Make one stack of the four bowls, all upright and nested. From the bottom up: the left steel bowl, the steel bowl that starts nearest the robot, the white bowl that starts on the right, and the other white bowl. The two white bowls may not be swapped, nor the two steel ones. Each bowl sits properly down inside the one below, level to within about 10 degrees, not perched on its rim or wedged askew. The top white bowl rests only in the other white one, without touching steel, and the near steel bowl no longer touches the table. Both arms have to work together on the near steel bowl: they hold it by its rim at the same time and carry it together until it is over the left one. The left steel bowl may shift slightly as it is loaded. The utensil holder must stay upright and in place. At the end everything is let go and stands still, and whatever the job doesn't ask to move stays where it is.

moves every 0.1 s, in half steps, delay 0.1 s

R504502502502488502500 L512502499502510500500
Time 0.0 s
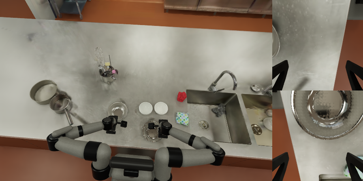C557 R554798347503600501511499599089e601708288 L460796354499600499492499400089e402709306

R504504506506478502500 L528502496504518498500
R519508506508468501500 L548506494508532495500
R521508508510458503500 L558508495512540495500
R529510510512454503490e497464468 L566508495511544493490e520490522
R527512510512450503490e494470476 L570508496511546493490e524486526
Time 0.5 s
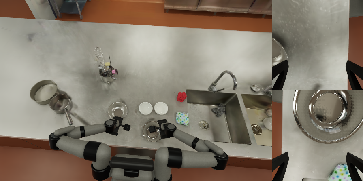C557 R555801347496600507477492597084e602705283 L471799352504600506465507406084e404710309

R528506518514448501488 L567502505514544495488
R524504524516448503493 L571502504515546493493
R521512514514450505489 L570510494513546493489
R521514512514450503493 L566512495514546495493
R517520507510448503489 L568510494514546495490e529498532
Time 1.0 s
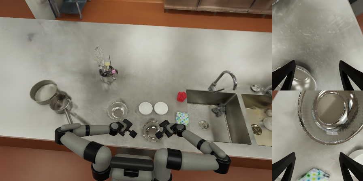C557 R560803351486598516435479573064e601702280 L488801352513598514433519428064e409711316

R515520509510448505493 L568508496514546495493e533498533
R509522511512448505489 L568508498514548495489
R501524510513446507493 L568510498513548493493
R497526508511446507492 L564520493512546495492
R497526508510448505495 L564524493512546495500
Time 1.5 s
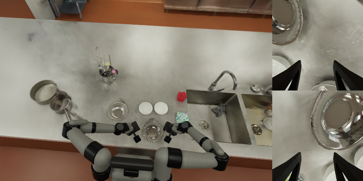C557 R565808353474595517410470532048e602706284 L505804352525595518412530464047e416713324

R491524507510452505500 L558528493510542495500
R490522505508456505500 L548532492508538495500
R488520505506472505500 L532534495506526498500
R488518505504486504500 L524534496502514498500
R488512503502494502500 L513522491500506500500
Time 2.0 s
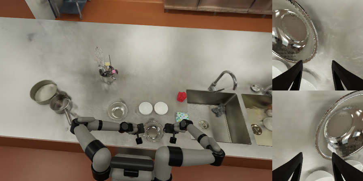C557 R564813353466593513406466501045e602711289 L515812354532593518407535490045e423718329

R494504504 L507508489
R494500504 L502502494
R496500504
R496500504 L500500496
R496500504 L500500496
R496502504
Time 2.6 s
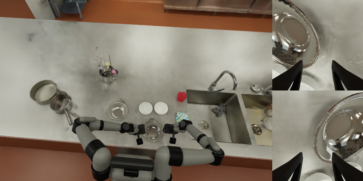C557 R563813353466593513406466500045e602712289 L516813353533593517407535491045e424720330

R496502502
hold
hold
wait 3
R498518502 L508518499
R497536506 L514538501
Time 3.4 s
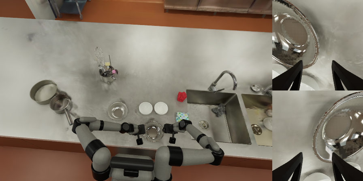C557 R563814354466593514406466500045e601714290 L517814352533593517407535491045e425722331

R488550503498500500492 L520552504498500500493
R482550503498500502492 L521552508500500498493
R482540503498498502493 L521538508500502498493
R488530503 L519526506
R494512502500500500464 L512512505500500498464
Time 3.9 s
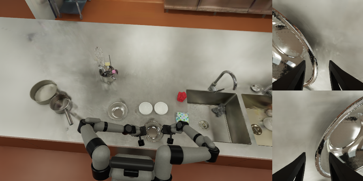C557 R560825355466593513406466500034e600720294 L520825353531594516406533491034e430729332

R498502500500500500466 L508502503500500496466
R502500500500500500482 L504496506502500498482
R504500500500502498491 L498500506502500500491
R506500500500502498491 L498498506500500500491
R506500500500500498491 L500498506500500500491
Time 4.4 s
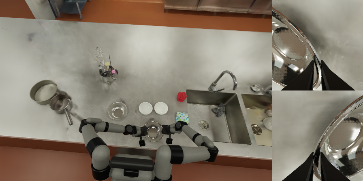C557 R559825356465593513406465500010e600721295 L521825353533593517407535491010e430729333

R502474500 L498474504
R500450500 L496450504
R487422515 L477424518
R470410527 L460412531
R441428545 L432430548
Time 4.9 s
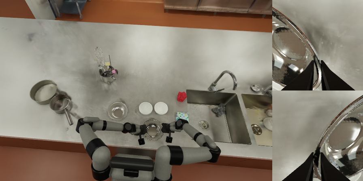C557 R555813358465593513406465500010e599717295 L517813355533593516407535491010e426722331

R420452555 L413452559
R405480562 L399480561
R405492560 L397492563
R405496562 L397498563
R403496564 L397496565
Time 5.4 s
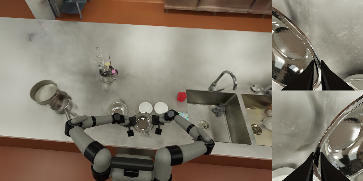C557 R533808371465593512406465500010e593720307 L495808369534593515407535491010e417712324

R403496564 L397494567
R403498562 L397494565
R403498560 L397496565
R402500558 L399498563
R402500556 L399498561
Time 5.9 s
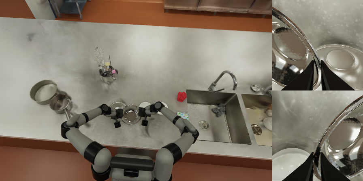C557 R508807388465593514406465500010e577729322 L470807386533593517407535491010e415710323

R402502554 L400500558
R410506552 L408504554
R417510545 L416508549
R442520529 L440518531
R461526517 L460524521
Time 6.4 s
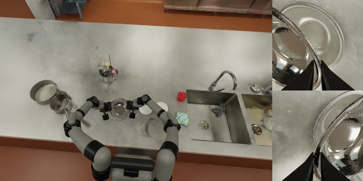C557 R486807402465593514406465499010e557734333 L448808399534592518407536491010e416714326

R484520505 L483518507
R498512496 L494508500
hold
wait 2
R498514498 L496512500
R494528498 L492526501
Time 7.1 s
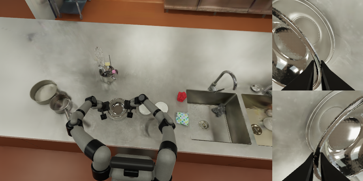C557 R484810403465593514406465500010e551736334 L446811400534593517407535491010e418718327

R496540498 L488536499
R496542496 L494540497
R500530498 L498526500
R504520498 L500516502
R504512500 L500510504
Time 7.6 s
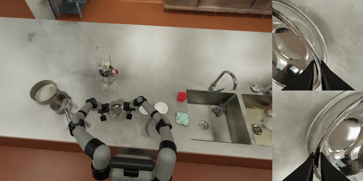C557 R482818402465593513406465500010e547738335 L445819399533593516407535491010e419722329

R504510502 L498506504
R504508502500500500533 L496504504502500500533
R504506500500500498533 L498504502502500500533
R500502498500502500525 L500500502500498498525
R496498498500502502506 L504496504502498498506
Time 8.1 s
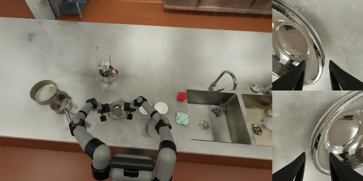C557 R484819402467593514406467499041e548738334 L444820399532593516406534492041e419722328

R506474496 L496476500
R515452493 L490456497
R548428496498516496500 L472430496
R572414498493530493500 L461414495
R610442497491536491500 L456414498
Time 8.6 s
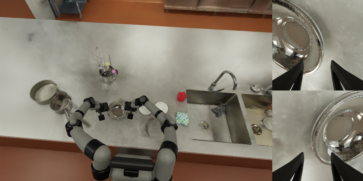C557 R489806399468594513406467509041e559734331 L440808398533593517407535492042e416716326

R634478497491538491500 L456424502
R646502494489538489500 L468444503
R644504492489538489500 L478458506
R634496493491538493500 L488476505
R632494493491538493500 L496488502
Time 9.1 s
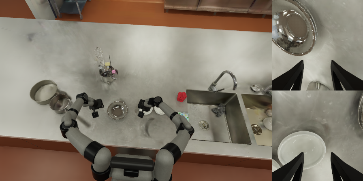C557 R526804398481597513414477545041e579725322 L432796398532593517406534491042e414709323

R636500493489538491500 L502494502
R634500491489538491500 L502494502
R632498491491532493500 L504494502
R636498493492528495500 L504494502
R622514496496518496500 L502494502
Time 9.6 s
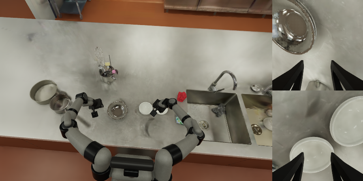C557 R556805396491599509427487567041e587722315 L432796398532593517406534491042e414709322

R600528498498506500500
R554548494
R520556494
R484532499
R480508504 Le494508498
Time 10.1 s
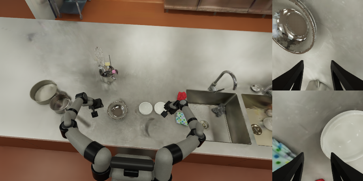C557 R571814395492599507429489570041e588724314 L432795399533593517407535491042e413709322

R492496505 Le494508498
R494496504 L498506496
R494496504 L499514492
R494496504 L500508498
R494498502
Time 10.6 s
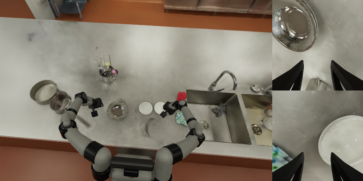C557 R571813395491599507429489570041e588725315 L432795399533593518407535491042e413709322

R494498502
hold
hold
hold
hold
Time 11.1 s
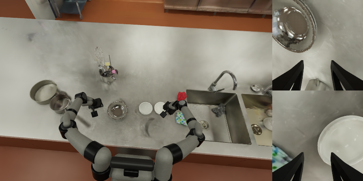C557 R571813395491599508429488570041e587726315 L431795399533593518407535491042e413709322

hold
R501514508
R499530516
R497544512500502500494
R494558498498500500494
R494550495498500500493
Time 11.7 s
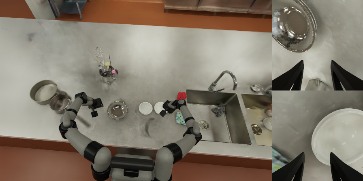C557 R570819399492599510429487570035e585729318 L431795399533593518407535491042e413709322

R498536496
R498518498498500500466
R502510496498500500468
R502508494498500500484
R503508494498500500493
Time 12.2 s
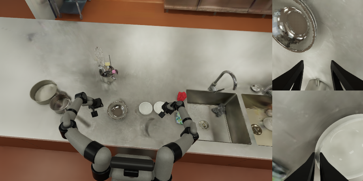C557 R570823400491599509429487570007e583732319 L432795399533593518407535491042e413709322

R502508494498500500493
R502508494498500500493
R502482494
R502456496
R488420499
